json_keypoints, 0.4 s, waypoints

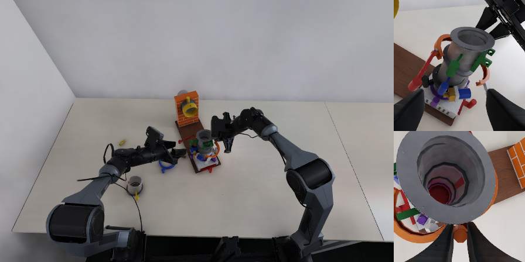R 382 -29 161, 20 45 -87, 97 1 22, 13. L 307 126 198, 49 -73 -47, -67 -66 34, 60. Camera -117 41 929, 57 2 -82, 3 -100 0
{"right": {"points": [358.3, -82.4, 266.2, 366.1, -29.0, 157.7, 397.9, -28.8, 165.0]}, "left": {"points": [247.7, 214.3, 254.6, 280.1, 99.7, 211.8, 333.5, 152.9, 184.9]}}

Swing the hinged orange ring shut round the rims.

{"right": {"points": [352.4, -82.3, 264.1, 366.2, -29.1, 157.0, 385.7, -29.0, 161.5]}, "left": {"points": [249.3, 214.6, 254.5, 280.3, 99.7, 211.6, 334.4, 152.1, 184.8]}}
